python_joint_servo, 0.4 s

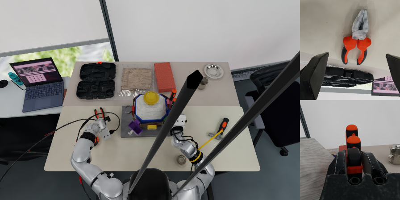R joints -35 -44 23 -27 57 23 -49, 386 -129 225, 100 3 3, 3 -100 -7, 18. L joints -77 66 -81 30 47 -34 -39, 377 274 53, 45 21 -87, -43 90 -1, 68. Camera -2 0 981, 49 -1 -87, -1 -100 0
right.servo_j([-0.606, -0.775, 0.394, -0.476, 0.997, 0.404, -0.850])
right.gripper.move(0.018)
left.servo_j([-1.336, 1.145, -1.414, 0.528, 0.823, -0.597, -0.689])
left.gripper.move(0.068)

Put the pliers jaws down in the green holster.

right.servo_j([-0.606, -0.773, 0.396, -0.471, 0.991, 0.397, -0.845])
right.gripper.move(0.000)
left.servo_j([-1.331, 1.094, -1.437, 0.629, 0.868, -0.616, -0.605])
left.gripper.move(0.069)
